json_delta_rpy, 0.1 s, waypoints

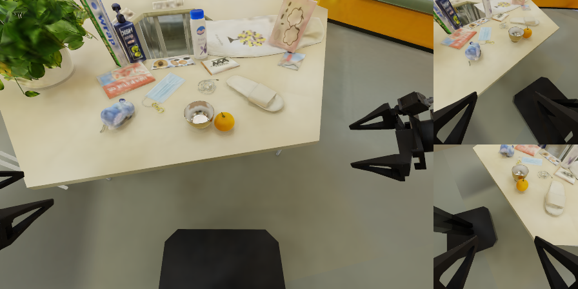R 413 -283 217, 23 67 -70, 95 -32 0, 99. L 312 382 216, 65 -41 -64, -53 -85 -1, 99. Base. Camera 219 23 549, 50 0 -86, 0 -100 0

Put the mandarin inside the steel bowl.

{"right": {"position": {"x": 0.1, "y": 0.1, "z": -0.8}, "rotation": {"roll": 0.0, "pitch": 0.0, "yaw": -0.3}}, "left": {"position": {"x": -0.1, "y": 0.1, "z": -0.2}, "rotation": {"roll": 0.5, "pitch": 0.2, "yaw": 0.2}}, "base": {"forward": 14.7, "left": 2.9, "turn_left": -0.4}}
